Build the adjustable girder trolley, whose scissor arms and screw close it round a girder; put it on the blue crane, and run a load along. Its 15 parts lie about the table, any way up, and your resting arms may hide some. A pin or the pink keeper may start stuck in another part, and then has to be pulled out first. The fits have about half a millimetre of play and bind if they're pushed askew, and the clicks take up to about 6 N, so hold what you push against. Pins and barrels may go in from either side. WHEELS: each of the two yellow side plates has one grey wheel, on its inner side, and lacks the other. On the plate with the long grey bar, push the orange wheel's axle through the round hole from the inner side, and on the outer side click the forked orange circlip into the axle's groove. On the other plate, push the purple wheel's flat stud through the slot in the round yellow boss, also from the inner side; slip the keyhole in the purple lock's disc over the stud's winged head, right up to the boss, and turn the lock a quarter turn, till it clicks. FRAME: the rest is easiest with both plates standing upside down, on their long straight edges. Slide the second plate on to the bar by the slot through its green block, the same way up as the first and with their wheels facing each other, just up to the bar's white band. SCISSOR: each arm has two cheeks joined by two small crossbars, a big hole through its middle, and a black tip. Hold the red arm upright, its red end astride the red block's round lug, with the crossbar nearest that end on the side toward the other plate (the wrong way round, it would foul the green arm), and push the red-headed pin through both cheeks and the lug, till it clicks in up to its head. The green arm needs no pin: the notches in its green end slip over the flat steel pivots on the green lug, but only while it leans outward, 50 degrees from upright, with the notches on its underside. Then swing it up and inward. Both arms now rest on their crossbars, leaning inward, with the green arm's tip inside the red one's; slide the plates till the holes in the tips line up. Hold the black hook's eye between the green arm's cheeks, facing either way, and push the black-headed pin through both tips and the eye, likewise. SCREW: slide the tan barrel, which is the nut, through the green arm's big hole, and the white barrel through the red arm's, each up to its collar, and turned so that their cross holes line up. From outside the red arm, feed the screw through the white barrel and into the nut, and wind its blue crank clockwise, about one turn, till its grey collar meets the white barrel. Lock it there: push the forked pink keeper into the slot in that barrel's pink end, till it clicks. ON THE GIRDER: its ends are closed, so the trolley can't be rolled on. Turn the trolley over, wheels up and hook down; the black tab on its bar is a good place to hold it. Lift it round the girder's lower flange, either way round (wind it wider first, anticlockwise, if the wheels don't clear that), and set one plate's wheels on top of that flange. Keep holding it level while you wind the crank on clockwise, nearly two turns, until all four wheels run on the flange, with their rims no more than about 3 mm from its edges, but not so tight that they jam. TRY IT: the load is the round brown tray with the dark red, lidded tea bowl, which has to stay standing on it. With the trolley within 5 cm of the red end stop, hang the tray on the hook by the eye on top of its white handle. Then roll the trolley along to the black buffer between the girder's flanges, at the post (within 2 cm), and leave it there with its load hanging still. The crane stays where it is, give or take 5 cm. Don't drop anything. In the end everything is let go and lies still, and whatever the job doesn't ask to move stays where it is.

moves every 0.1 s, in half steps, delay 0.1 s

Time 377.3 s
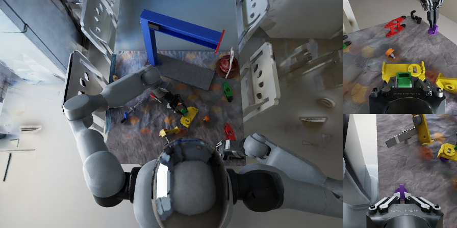C572 R540795296451587507515501599009e642696236 L514796347560572464449500414033e403713320

L500510496
L500510498
L500512500502500500490
L500512500
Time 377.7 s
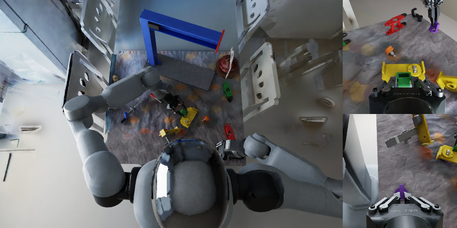C572 R540795296451587507515501599009e642696236 L514798347560572465450500414033e403714319

L502510498
L502506500
hold
hold
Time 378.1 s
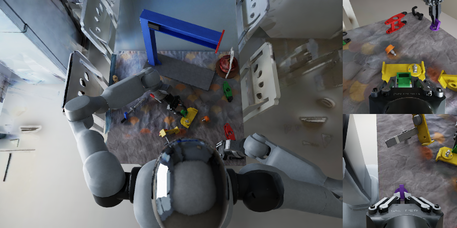C572 R540795296451587507515501599009e641697236 L514799347560572466450501414033e403715319

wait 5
R485488523500484500491
R470478545500470500491
R474480551504482502491
R476486545504482502491
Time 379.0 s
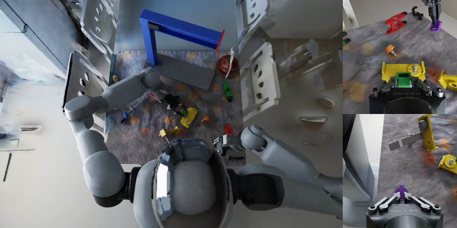C572 R537793300451587500502502600009e639708240 L514799347560572466450501414033e403715319

R476488539500470500491
R470484553502466500491
R472488553502466500491
R470490549502466502491
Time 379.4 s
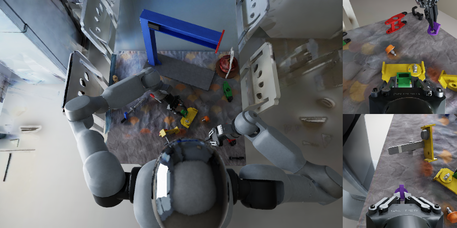C572 R532790307453587489480502598009e633721253 L514799347560572466450501414033e403715319

R472492549502466500491e473522603
R474494547502466500491e475506607
R478496545502464498491
R476496543500464498491
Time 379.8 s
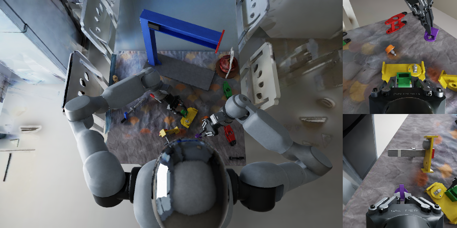C572 R527789315457587477456501590009e626727272 L514799347560572466450501414033e403715319

R472496545500466500491e467482604
R474500547500466500491e473458609
R480502549502466498491
R478502547502466498491
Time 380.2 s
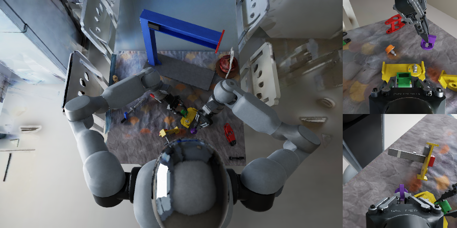C572 R521788323464587467434501575009e619724293 L514799347560572466450501414033e403715319

R478504541500470498491e460450590
R487504533500480498491e471456565
R493506528500486496491
R491506522500488498491
